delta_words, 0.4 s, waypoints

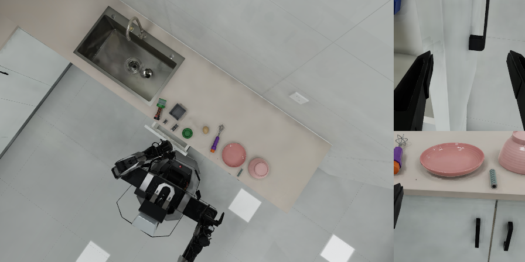R 120 1307 -413, 48 -2 88, 88 3 -48, 93. L -228 1477 -17, 13 97 20, -57 24 -79, 50. Camera 1478, 0 100 6, 100 0 0

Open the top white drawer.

L right 15 down 31 away 12 tipnear 2 tipleft 1 open 1
